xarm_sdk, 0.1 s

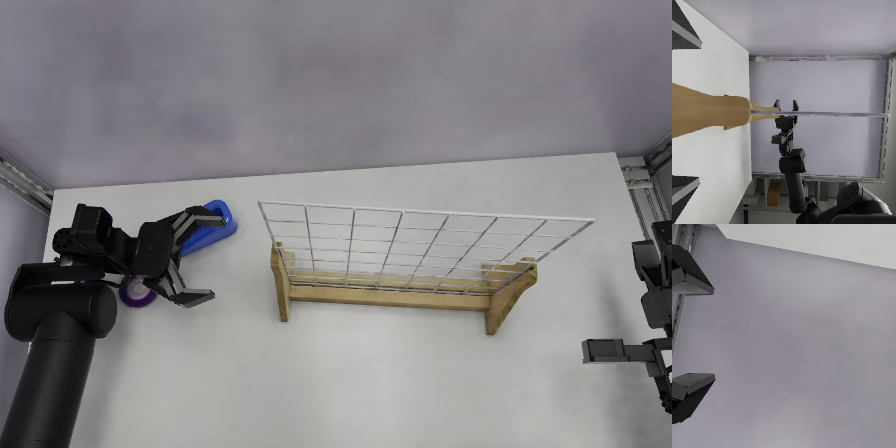R 336 -426 204, 100 -4 0, 1 23 97, 70. L 388 168 165, -17 -99 0, -99 17 0, 103. Camera 161 35 816, 37 -4 -93, -12 -99 0
right.set_servo_cartesian([336.2, -425.9, 203.9, 90.3, 13.5, 87.8])
right.set_gripper_position(562)
left.set_servo_cartesian([388.0, 168.0, 164.8, -101.7, -89.8, -177.8])
left.set_gripper_position(818)

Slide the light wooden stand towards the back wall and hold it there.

right.set_servo_cartesian([336.1, -423.5, 205.1, 89.9, 21.8, 88.2])
right.set_gripper_position(557)
left.set_servo_cartesian([384.3, 138.1, 164.9, -16.5, -89.5, -263.6])
left.set_gripper_position(654)
